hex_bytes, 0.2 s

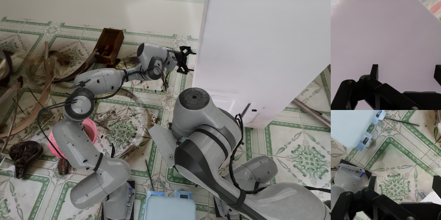R 47 730 236, -4 100 -2, -49 0 87, 89. L 151 876 793, 82 52 23, 13 -57 81, 89. Camera 1214, -1 88 48, 100 1 0

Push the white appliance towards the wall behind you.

7F77FE8038047FC80C0127537FB8CE8277D981F000
